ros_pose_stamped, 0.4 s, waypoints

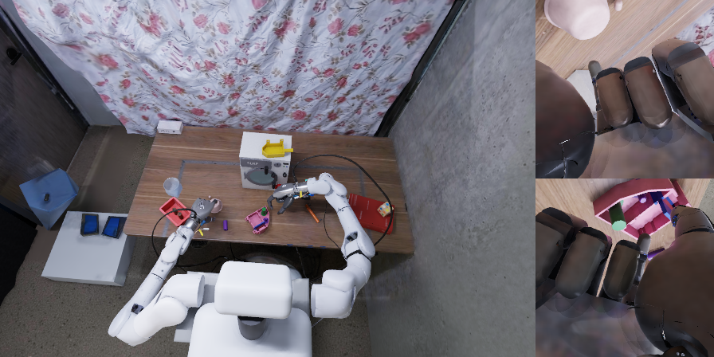R 456 -46 118, -40 14 -91, -62 -77 15, 31, tips -63 -141 232, -63 -182 231, -25 -141 141, -5 -144 132, 11 -151 128. L 451 270 71, 37 2 -93, 93 4 37, 66, tips -78 127 218, -82 208 221, -35 149 126, -21 153 116, -2 162 108. Camera -126 -21 1383, 52 2 -86, 7 -100 2
right_pose: {position: {x: 0.4565, y: -0.0462, z: 0.1177}, orientation: {x: 0.915, y: -0.341, z: -0.216, w: 0.003}}
right_gripper: {position: 0.0312}
right_thumb: {thumb_x: -0.0633, thumb_y: -0.1411, thumb_z: 0.2322}
right_index: {index_x: -0.0628, index_y: -0.1822, index_z: 0.2306}
right_middle: {middle_x: -0.0247, middle_y: -0.1415, middle_z: 0.1411}
right_ring: {ring_x: -0.0051, ring_y: -0.1435, ring_z: 0.1315}
right_little: {little_x: 0.0108, little_y: -0.1513, little_z: 0.1282}
left_pose: {position: {x: 0.4511, y: 0.2695, z: 0.0713}, orientation: {x: 0.678, y: 0.710, z: 0.139, w: 0.129}}
left_gripper: {position: 0.0656}
left_thumb: {thumb_x: -0.0781, thumb_y: 0.1269, thumb_z: 0.2176}
left_index: {index_x: -0.0822, index_y: 0.2084, index_z: 0.2211}
left_middle: {middle_x: -0.0348, middle_y: 0.1492, middle_z: 0.1255}
left_ring: {ring_x: -0.0215, ring_y: 0.1535, ring_z: 0.1162}
left_little: {little_x: -0.0025, little_y: 0.1622, little_z: 0.1083}

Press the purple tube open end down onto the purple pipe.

right_pose: {position: {x: 0.4564, y: -0.0461, z: 0.1178}, orientation: {x: 0.915, y: -0.342, z: -0.215, w: 0.003}}
right_gripper: {position: 0.0343}
right_thumb: {thumb_x: -0.0631, thumb_y: -0.1415, thumb_z: 0.2321}
right_index: {index_x: -0.0626, index_y: -0.1817, index_z: 0.2305}
left_pose: {position: {x: 0.4161, y: 0.2625, z: 0.0682}, orientation: {x: 0.800, y: 0.530, z: 0.266, w: 0.086}}
left_gripper: {position: 0.0528}
left_thumb: {thumb_x: -0.0759, thumb_y: 0.1324, thumb_z: 0.2177}
left_index: {index_x: -0.0791, index_y: 0.2019, index_z: 0.2214}
left_middle: {middle_x: -0.0349, middle_y: 0.1492, middle_z: 0.1254}
